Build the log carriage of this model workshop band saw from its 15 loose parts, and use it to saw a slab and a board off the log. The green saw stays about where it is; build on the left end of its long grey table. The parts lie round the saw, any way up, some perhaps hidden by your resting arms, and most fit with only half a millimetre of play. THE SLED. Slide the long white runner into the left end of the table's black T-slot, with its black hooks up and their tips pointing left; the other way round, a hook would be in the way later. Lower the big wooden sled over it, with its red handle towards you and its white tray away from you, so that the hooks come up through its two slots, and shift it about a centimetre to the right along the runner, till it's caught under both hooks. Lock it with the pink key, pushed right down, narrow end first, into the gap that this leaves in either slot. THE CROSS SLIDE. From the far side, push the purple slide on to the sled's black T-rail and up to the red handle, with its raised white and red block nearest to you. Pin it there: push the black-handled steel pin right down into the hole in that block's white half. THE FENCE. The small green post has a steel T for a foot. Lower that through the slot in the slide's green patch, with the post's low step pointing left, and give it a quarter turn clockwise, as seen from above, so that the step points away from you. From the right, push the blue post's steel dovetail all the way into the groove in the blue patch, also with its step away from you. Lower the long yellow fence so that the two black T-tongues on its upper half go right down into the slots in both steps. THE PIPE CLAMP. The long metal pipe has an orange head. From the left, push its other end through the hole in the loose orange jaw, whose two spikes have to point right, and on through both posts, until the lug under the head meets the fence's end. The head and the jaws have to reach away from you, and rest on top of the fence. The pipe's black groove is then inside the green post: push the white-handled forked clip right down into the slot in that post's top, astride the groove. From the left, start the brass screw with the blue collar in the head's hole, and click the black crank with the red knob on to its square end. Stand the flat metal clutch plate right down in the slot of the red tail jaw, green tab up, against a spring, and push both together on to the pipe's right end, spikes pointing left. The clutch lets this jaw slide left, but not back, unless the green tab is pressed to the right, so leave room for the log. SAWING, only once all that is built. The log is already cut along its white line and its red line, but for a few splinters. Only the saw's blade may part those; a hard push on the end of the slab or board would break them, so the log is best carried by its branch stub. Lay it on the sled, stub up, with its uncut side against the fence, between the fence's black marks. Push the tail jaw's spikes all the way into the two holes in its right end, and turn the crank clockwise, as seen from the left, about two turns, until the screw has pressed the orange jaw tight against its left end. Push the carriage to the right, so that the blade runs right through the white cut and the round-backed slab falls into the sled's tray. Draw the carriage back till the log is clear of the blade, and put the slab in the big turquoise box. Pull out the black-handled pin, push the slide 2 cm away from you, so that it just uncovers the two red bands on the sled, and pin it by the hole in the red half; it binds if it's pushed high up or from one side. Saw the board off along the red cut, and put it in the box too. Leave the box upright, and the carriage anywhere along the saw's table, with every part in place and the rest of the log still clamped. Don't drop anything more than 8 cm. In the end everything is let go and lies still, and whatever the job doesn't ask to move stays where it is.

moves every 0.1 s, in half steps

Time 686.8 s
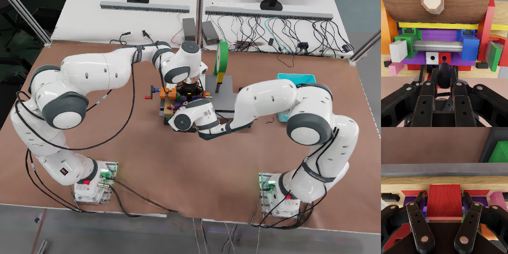C567 R499744383503578562400500505064e595630317 L503724388500600500600500498017e405625327

R498492458498494502500 L500508504
R502492460500494502500 L502506504
R504488464 L502504504
R506484470 L502502504
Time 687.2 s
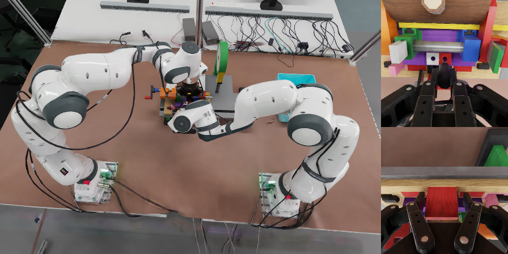C567 R498744381502578562400500504064e595629316 L503725388500600500600500498017e405625327

R507480472 L502502504
R507478474 L502502504
R509484474 L502502504
R509490474 L502502504
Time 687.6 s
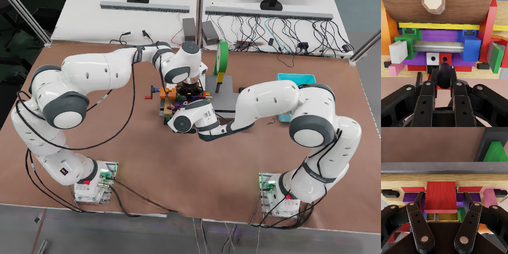C567 R498741381502578563400500503064e595629315 L503725388500600500600500498017e405625327

R511496471 L502502504
R511498471 L504502504
R509498472 L504502502
R509498474
